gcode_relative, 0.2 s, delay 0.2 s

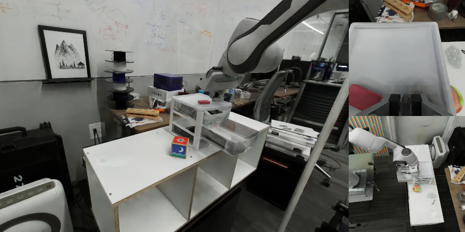R 681 -29 505, 37 -2 -93, -4 -100 0, 12. Camera 268 534 668, 71 -61 -37, -63 -78 7

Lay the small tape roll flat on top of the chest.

G91 G1 X0.0 Y0.1 Z-0.1 A0.0 B0.0 C0.0 S9.8
